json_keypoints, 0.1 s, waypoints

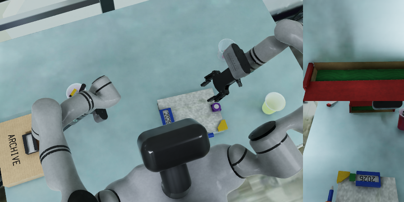R 264 -231 201, 0 59 -80, 100 -1 0, 54. L 329 327 97, 0 74 -68, -100 0 0, 35. Camera -68 83 1194, 34 -12 -93, -32 -95 0
{"right": {"points": [263.9, -302.6, 297.3, 227.1, -231.0, 200.9, 301.2, -231.5, 200.7]}, "left": {"points": [329.1, 238.8, 178.1, 301.6, 327.2, 96.9, 356.7, 326.9, 96.7]}}

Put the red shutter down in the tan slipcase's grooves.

{"right": {"points": [263.1, -302.7, 297.3, 227.3, -230.9, 200.7, 301.5, -232.3, 200.6]}, "left": {"points": [329.7, 237.1, 163.8, 319.9, 325.3, 82.4, 339.9, 325.2, 82.4]}}
